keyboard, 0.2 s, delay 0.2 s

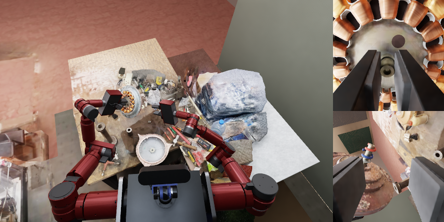R -71 972 620, -82 37 43, 18 89 -42, 38. L -260 909 635, 57 65 50, -49 76 -42, 11. Camera 1315, 0 85 53, 100 0 0

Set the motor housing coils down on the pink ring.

R> d13 f6 w23 k3 e1 j6 x1 L> x11
